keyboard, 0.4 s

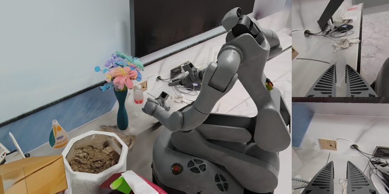R 174 1027 1665, -67 54 51, 60 0 80, 41. L 132 1140 1551, 32 57 76, 83 22 -52, 30. Camera 1180, 0 56 83, 100 0 0

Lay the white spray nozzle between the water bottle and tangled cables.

L> a1 f6 w4 x5
